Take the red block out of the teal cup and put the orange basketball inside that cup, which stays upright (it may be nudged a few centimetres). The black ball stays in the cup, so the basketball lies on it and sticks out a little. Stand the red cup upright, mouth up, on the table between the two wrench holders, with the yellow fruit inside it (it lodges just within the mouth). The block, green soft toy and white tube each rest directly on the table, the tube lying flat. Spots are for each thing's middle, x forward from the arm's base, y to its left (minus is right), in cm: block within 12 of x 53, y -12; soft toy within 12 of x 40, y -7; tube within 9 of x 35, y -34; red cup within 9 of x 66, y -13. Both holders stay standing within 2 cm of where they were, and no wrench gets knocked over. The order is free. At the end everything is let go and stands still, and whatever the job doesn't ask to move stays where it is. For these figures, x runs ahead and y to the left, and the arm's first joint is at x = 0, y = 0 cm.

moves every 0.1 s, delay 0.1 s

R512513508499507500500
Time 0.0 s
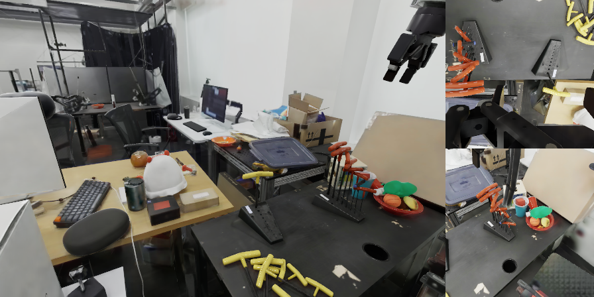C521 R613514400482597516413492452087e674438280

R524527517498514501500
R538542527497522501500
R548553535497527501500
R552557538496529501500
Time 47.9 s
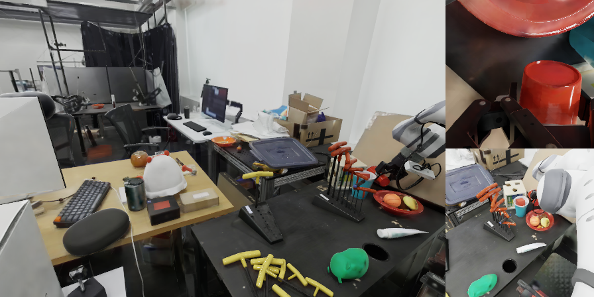C521 R699636493466589529407464501060e681520378

R496428475490500479490
R495424473489501477490
R489425463490501478490
R484429454492501480490
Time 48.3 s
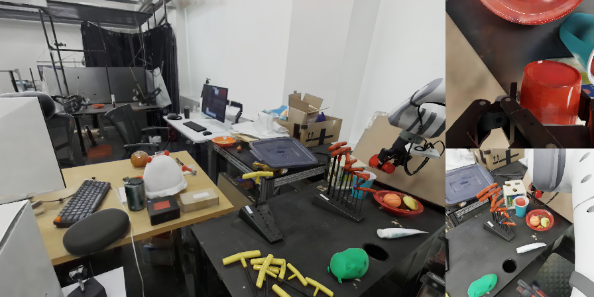C521 R700617491482596521402482500060e674500378

R474442439495501486490
R464453428498501492490
R457461420500501496490
R453464415501500498490
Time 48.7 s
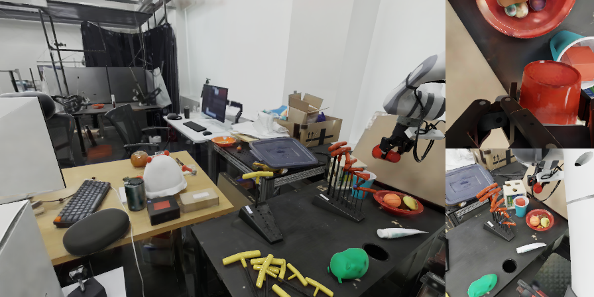C521 R694601481495599516400495499060e663478373

R451463414501499498490
R449461415502498498490
R448461416502498498490
R447462418503498499490
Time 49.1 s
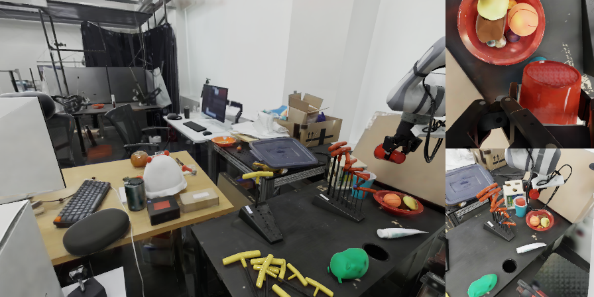C521 R682594461496599516400496497060e657460361

R445467420503498499490
R443472422504498499490
R440481426504498499490
R437488429505498499490
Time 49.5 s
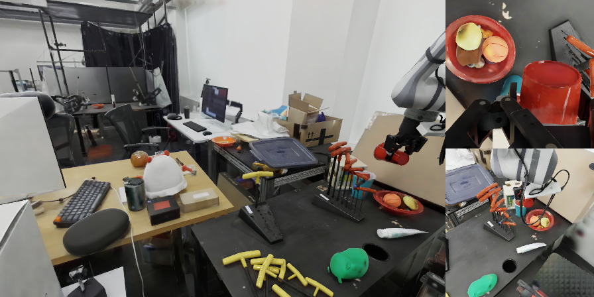C521 R667587442496599517400497494060e653447347

R434498436505497499490
R433506442505497499490
R433516450505497499490
R433523457505497500490
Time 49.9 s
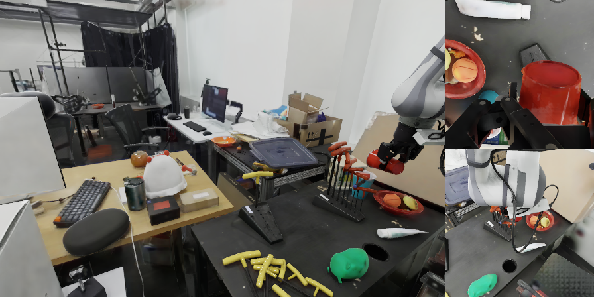C521 R648589425496598518401498490060e649442337

R434531465505498500490
R437538472505498500490
R439545478505499499490
R439551482504499499490
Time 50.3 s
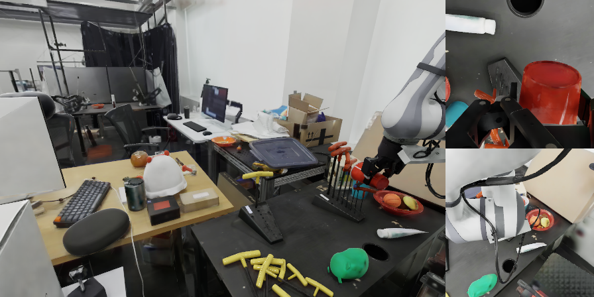C521 R629598414495598520401498486060e642444340

R439553484504499499490
R437554488504499500490
R436554491505500500490
R436555491505500501490
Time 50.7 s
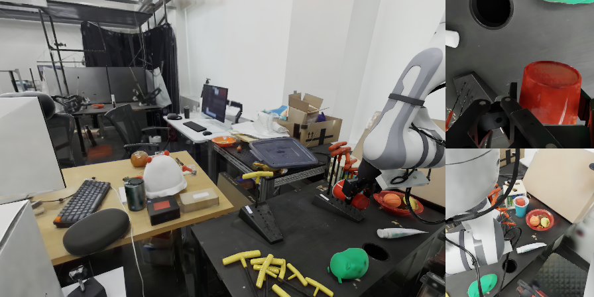C521 R612612407496598521402500482060e629454349

R444554493505500501490
R453553495504500501490
R467549499504501501490
R477544503504502501490
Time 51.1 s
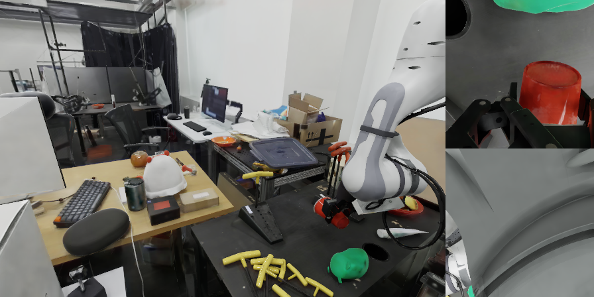C521 R596630402496597522402500480060e616469356

R485541505504502501490
R488539505504502501490
R489537504503502502490
R489535503503502502490
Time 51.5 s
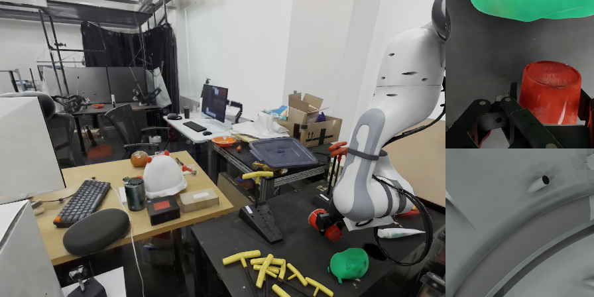C521 R595640403497597522402501480060e611479360

R489527503503501502490
R489519503503501503490
R489510503503501503490
R489503503503501503490
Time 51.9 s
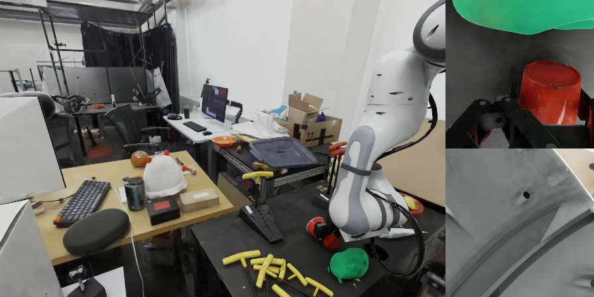C521 R595649403498597523402502480060e609487363

R490499502503501503490
R490499500502501503490
R491499500502501503528
R491498499502501503528
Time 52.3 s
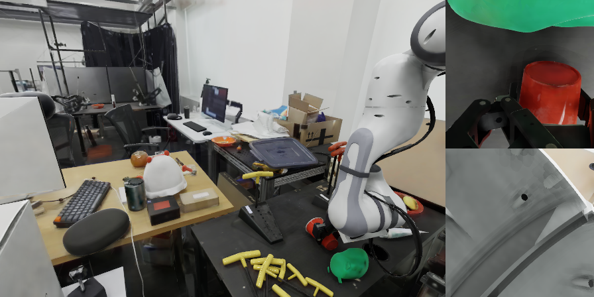C521 R594650404498597523402502480060e608489363

R491498499502501503528
R491498499502501503521
R491498500502501503512
R491498500502501503500
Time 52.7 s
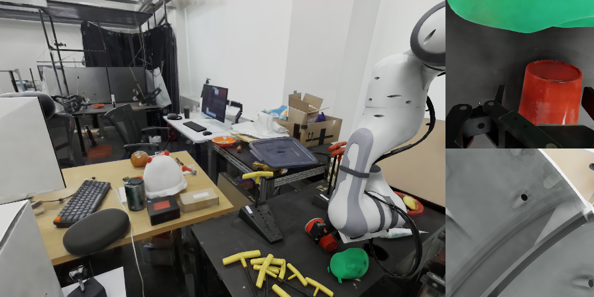C521 R594650404497597524402502481085e608489363

R493498499502501503500
R494499500
R495499500
R495499500
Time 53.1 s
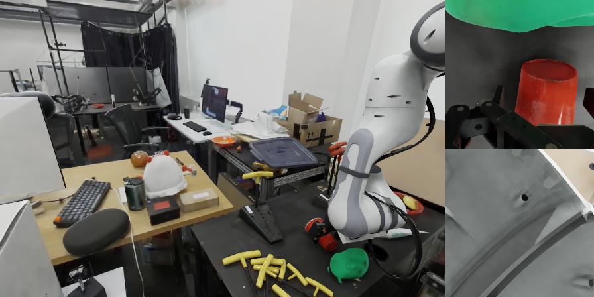C521 R593650403497597524402501481087e609489363

R495498500
R494498500
R496498499
R497499499
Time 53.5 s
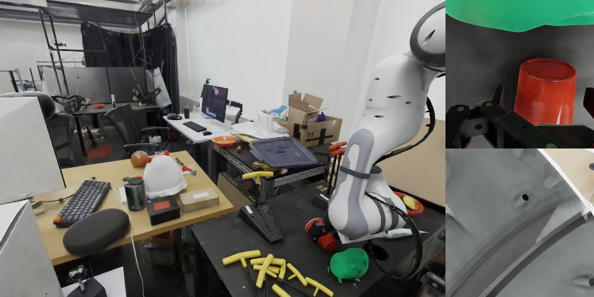C521 R593650404496597525402501481087e609489364

R497499499
R497499499
R497499499
R497499500
R497499500
R498499499
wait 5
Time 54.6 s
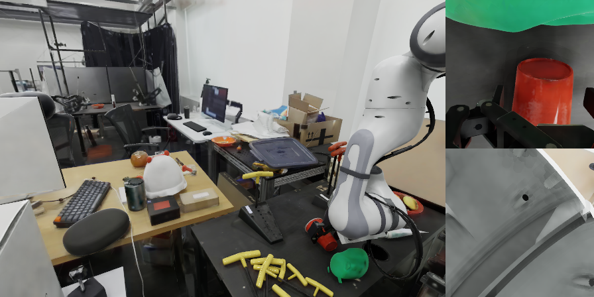C521 R592650404495597525402500481087e609490364

hold
hold
hold
R501493500491500498500
R501487500482500496500
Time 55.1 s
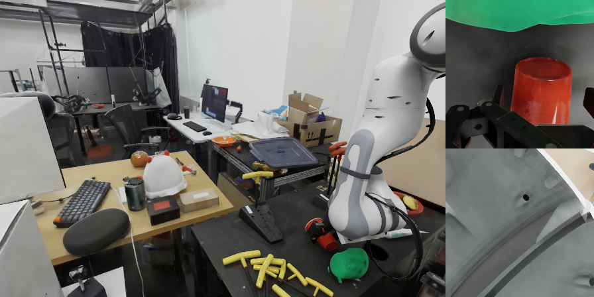C521 R592650403495597525402500482087e609489364

R500480503474500495500
R498471509472499494500
R495467510471498495500
R494469508470497494500
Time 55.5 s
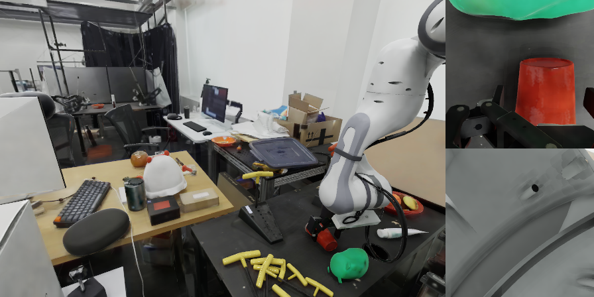C521 R593648404499600502401500484087e611483362

R494475507470497494500
R495480509470498494500
R494485512470499494500
R493491515470500494500
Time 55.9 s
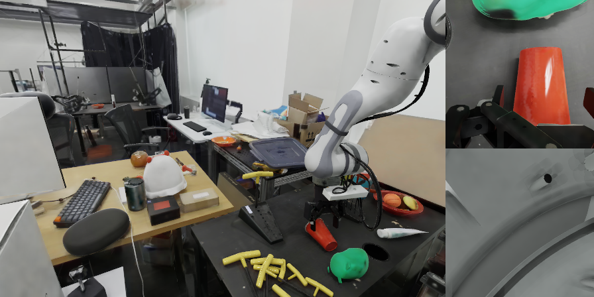C521 R592639406505595469402499481087e613482363

R493497520470500493500
R493501522470500493500
R491503524470499493500
R488506523474499494500
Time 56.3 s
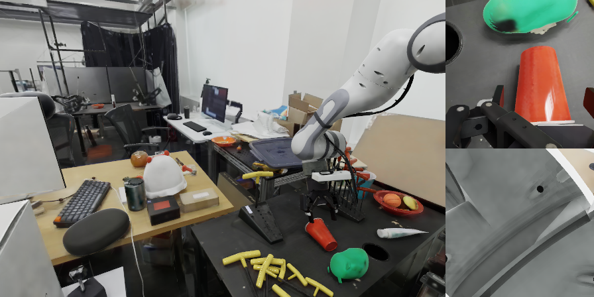C521 R593636410510581442402500483087e616496370

R486506521478499496500
R481503525488498499500
R474496535498498501500
R473485534502498502500
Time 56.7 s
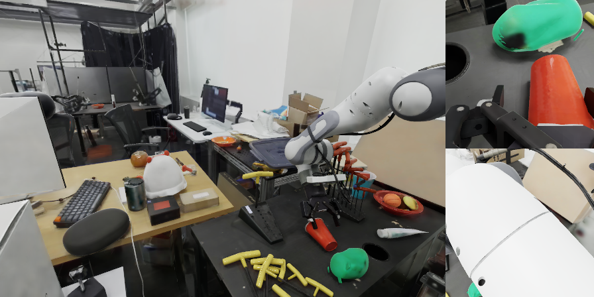C521 R596641409513567427401501483087e619515374

R480483517
R486489505
R490494498
R492496496
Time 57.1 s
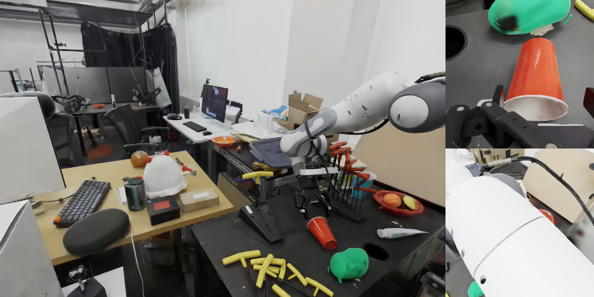C521 R592638416512570429402500483087e620521374

R492495496
R492493496
R492492496
R492492496
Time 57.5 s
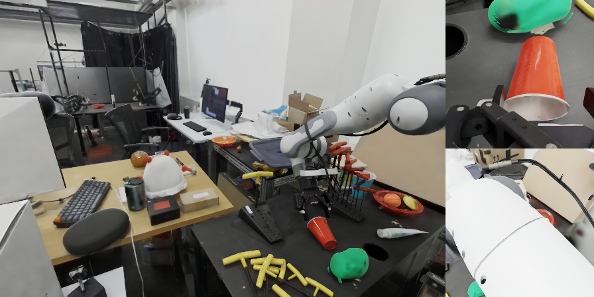C521 R592639416513569429402500482087e620522374

R492492496
R492492496
R492492496
R492492496
R492493497
R494496498
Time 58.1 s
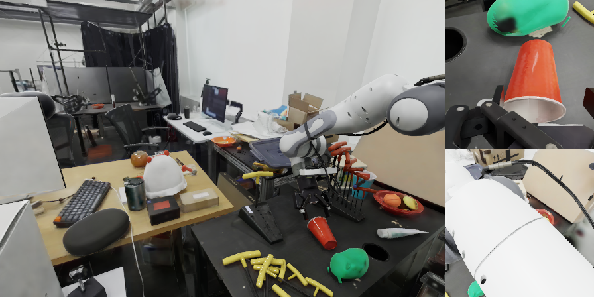C521 R591638415513568428402500482087e620523374

R497499499
hold
hold
hold
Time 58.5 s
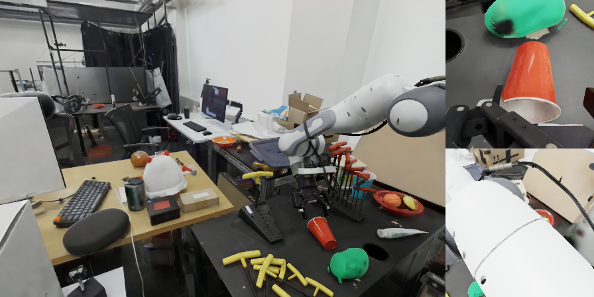C521 R590637415513568428402499482087e620524374

hold
hold
hold
R505505495500504499500
R512511491500509499500
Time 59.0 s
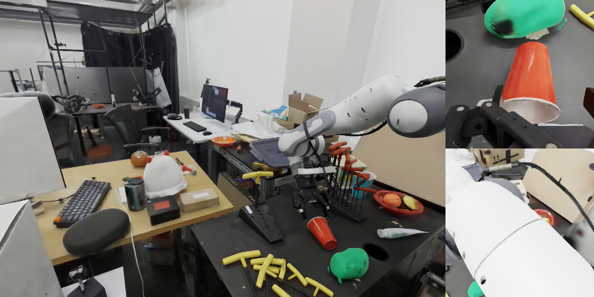C521 R590637415513568428402500482087e620524374

R514516486500510500500
R513519483501509501500
R509516481501507502500
R504511479501505502500
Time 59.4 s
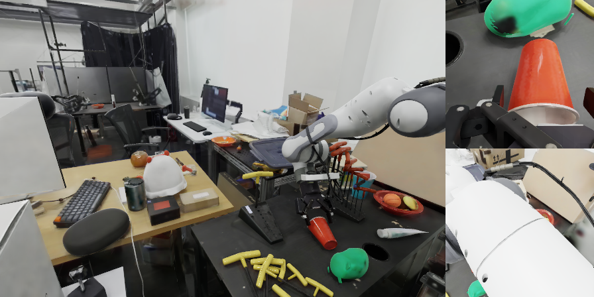C521 R594643412511567427401502487087e621524374

R500506481501504502500
R498503483501503503500
R497499488501503503500
R497496491501502503500
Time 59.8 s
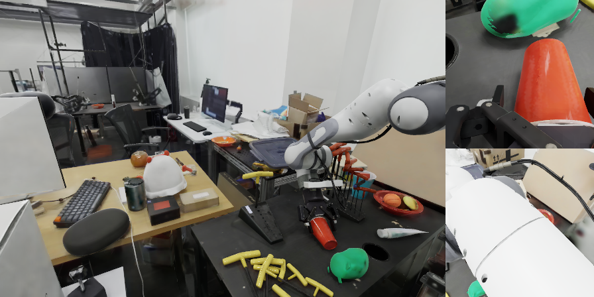C521 R595648408510567426401503489087e621522375

R498494494501502503500
R497494496501502503500
R497494496501502503500
R497494496501502503500
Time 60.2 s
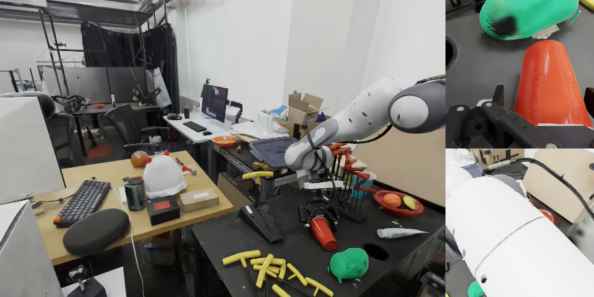C521 R595648407510567426401503490087e620521374

R497495496501502503500
R498495496501502503500
R498495496501502503500
R498495496501502503500
R497495496501502503500
R497495496501502503500
R499495494500502503500
R501497492
R502499491
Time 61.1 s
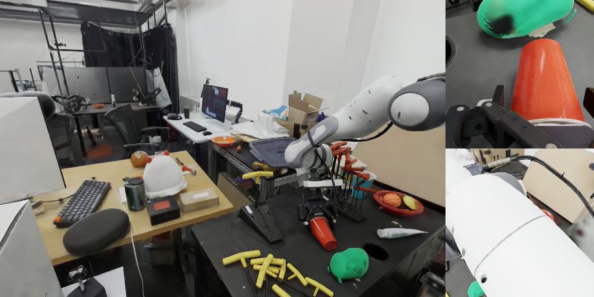C521 R594647408508568427400502491087e620520375

R502500491
R502500491
R502500491
R502499492
R502499492
R502499492
R502499492
R502499492
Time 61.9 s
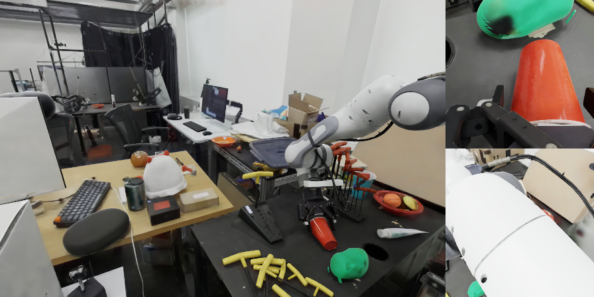C521 R594647408508568427400502491087e620520375

R502499491
R503500491
R503501493
R503501494499500500460
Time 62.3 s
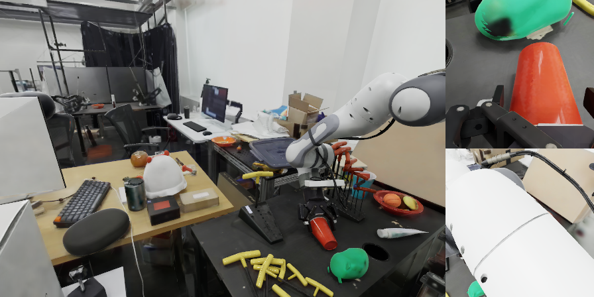C521 R593646407506568427400500492087e620518375

R503502495499500500460
R502502495499500500460
R502502496499500500460
R502503496500500500460
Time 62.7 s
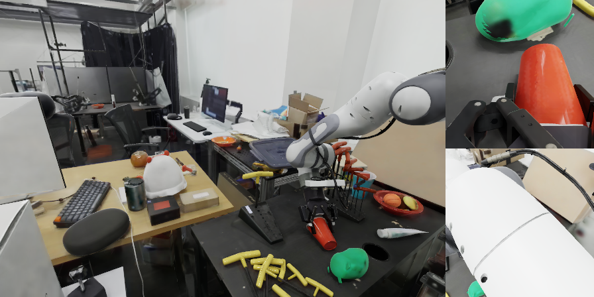C521 R594646407506568427400500492066e620517375

R502503496499500500460
R502503495499500500460
R502503495499500499460
R502503495
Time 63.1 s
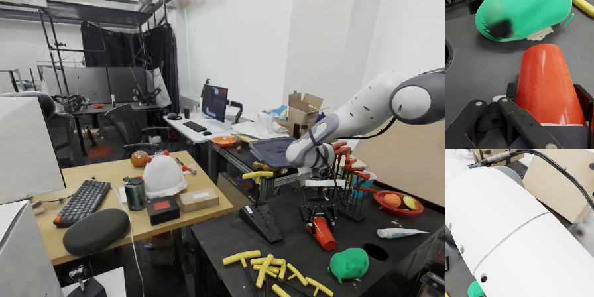C521 R594646407506568427400500492065e620516375

R502503495
R502503495
R502503495
R502503496
R502503496
R502503496
R502503496
R502503497
R501503497
R501503497
R501503497
R501503497
R501503497
R501503497
R500495499508501500490
R501491499511501500490
R501479501522502500490
R501467503530502500490
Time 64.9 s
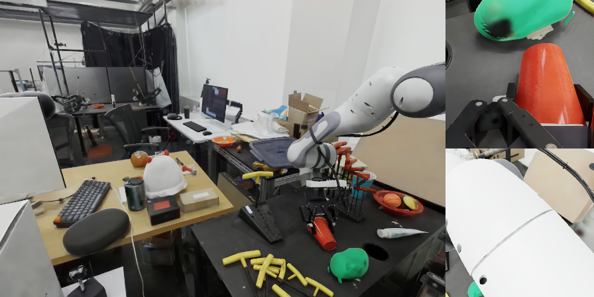C521 R594646407505572431400500493065e619510374

R502455503536502499490
R504447499538503499490
R511447485536504498490
R516457480534505497490
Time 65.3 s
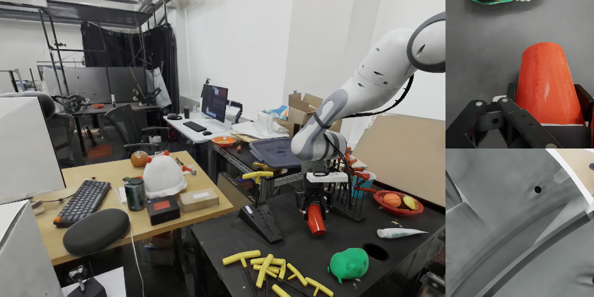C521 R588636418502594465400500495065e614487366

R518467484533505497490
R506475511535505499490
R493479535537505500490
R484486553538505501490
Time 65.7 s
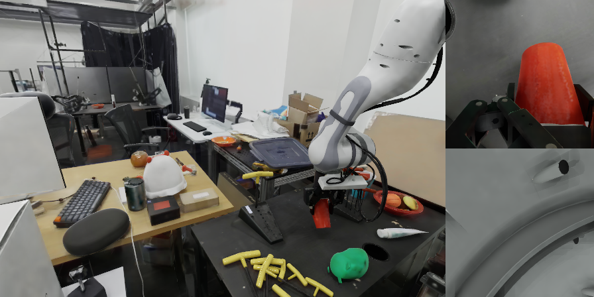C521 R591628416503600500400503500065e610471353

R478493563538504500490
R475502569538504500490
R474509573539503500490
R474521564533502500490
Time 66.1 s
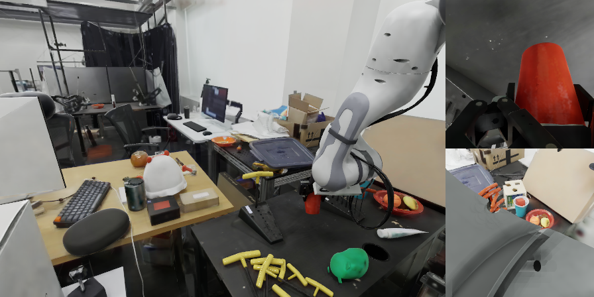C521 R588623431504593538400502506065e600476347

R476530554526501499490
R479537540517500500490
R482539530510499500490
R483538523506498501490
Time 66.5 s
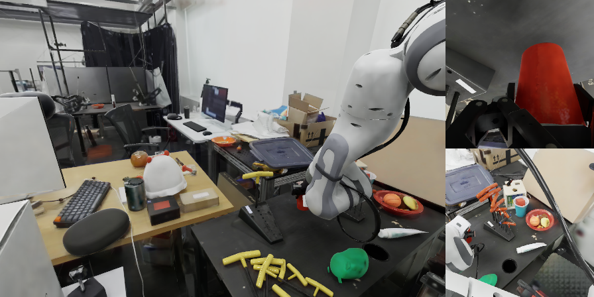C521 R585630442506581558400501509065e588494344

R485536519504499501490
R486530517503499502490
R486525515502499502490
R486518513
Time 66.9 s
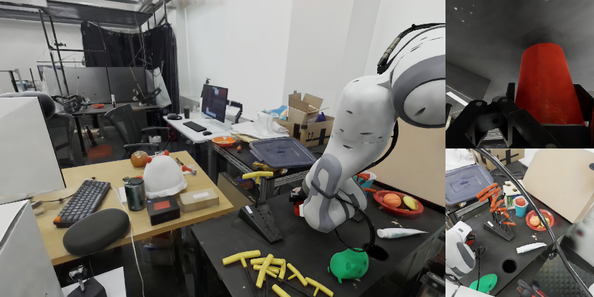C521 R585638444507580560400502508065e586504344

R487512512
R488508512
R488507511
R489507511
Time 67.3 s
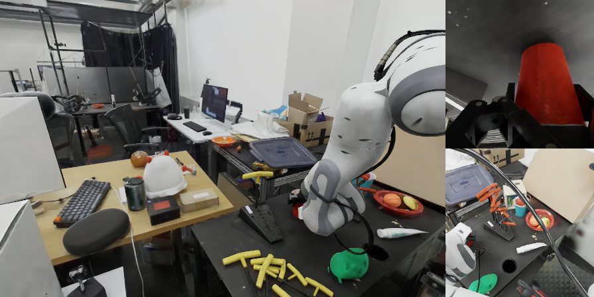C521 R584640445507579561400502508065e586507344

R489507510
R490507510501499502523
R490507509501499502523
R490507509501499502523
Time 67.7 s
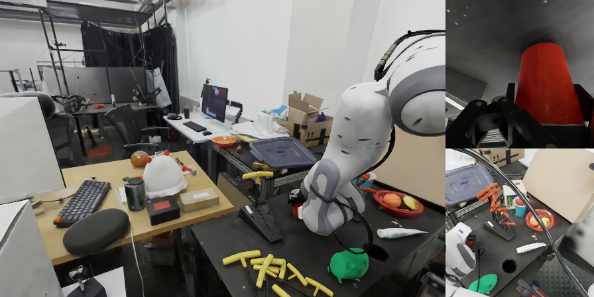C521 R584640445506579561400502508068e586507344

R490508509501499502516
R490508509501499502507
R490508509
R489508509
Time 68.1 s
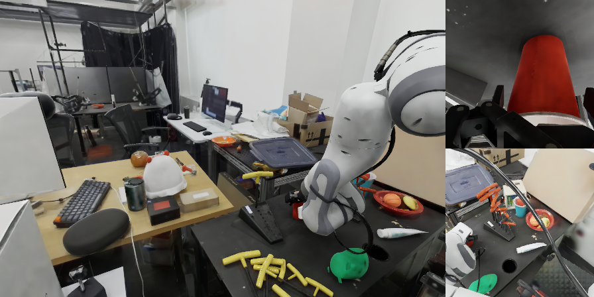C521 R584640445506579561400502508087e586507344

R489508509
R490507508
R491506507
R491505506
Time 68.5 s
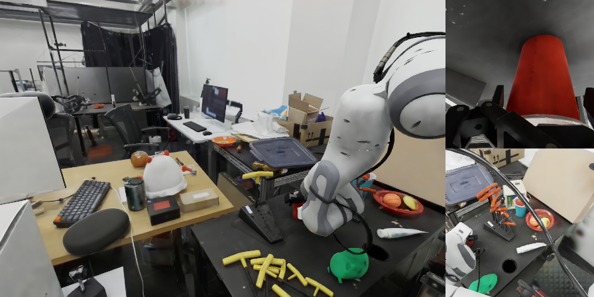C521 R584641446506579561400502508087e586508344

R490505506
R490505506
R490505506
R490505506
R491505506
R492504505
R494504503
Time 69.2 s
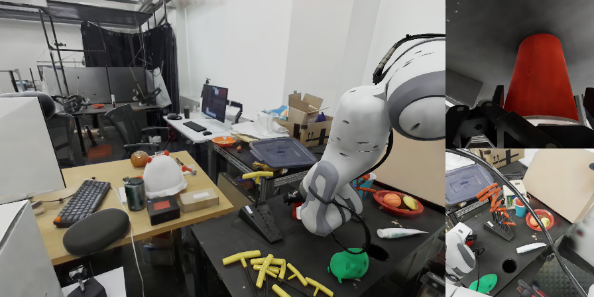C521 R583641447505578562400501507087e586509345

R496503501
R496503500
R496503500
R496502500
R496502500
R497502500
R497502500
R497502500
R497502500
R497502500
R497502500
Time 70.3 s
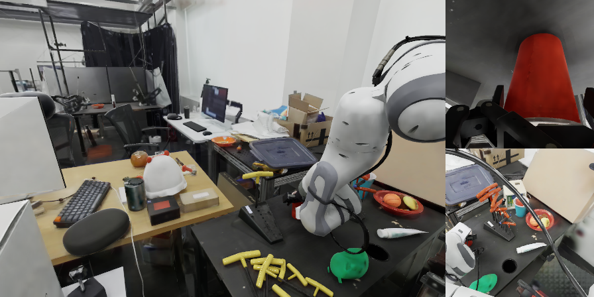C521 R582641447505578562400501507087e586510345

R498502500
hold
hold
hold
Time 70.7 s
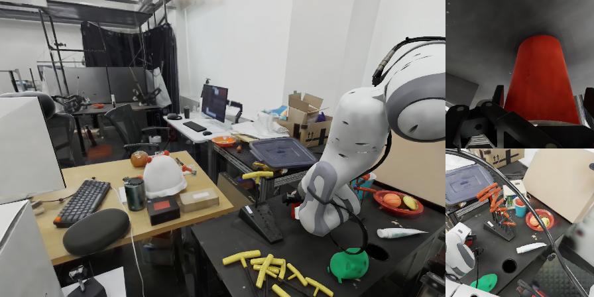C521 R581642447504579562400500508087e587510345

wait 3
R499493489497500500500
R498487478495500500500
R498479468493500500500
R499470461490500500500
R500454457486500500500
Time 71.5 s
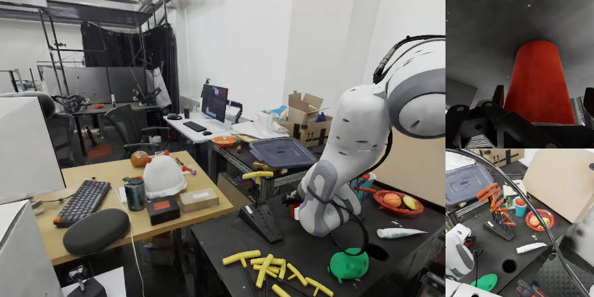C521 R580641444504580560400499508087e587507345

R502441454482499500500
R516434455479498499500
R530431455478498499500
R553440461480497499500
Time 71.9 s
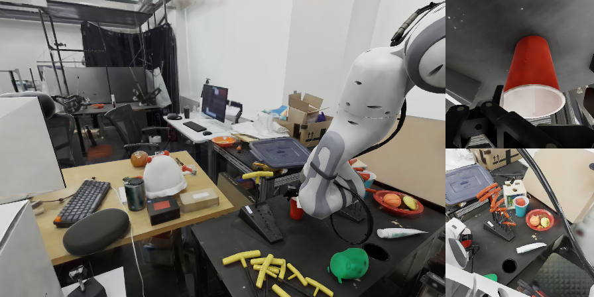C521 R580628438503586551400499508087e591490344

R571452466483496499500
R582462470486495499500
R584468472487495500500
R581469473489495500500
